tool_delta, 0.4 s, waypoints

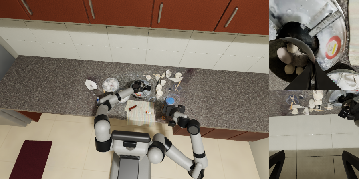R 265 893 406, 6 61 79, -99 -4 10, 89. L 57 1164 706, 7 97 22, -31 23 -92, 5. Camera 1298, 1 86 51, 100 -1 0

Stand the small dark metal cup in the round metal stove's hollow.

R500500500500500500499 L501493505501500501495
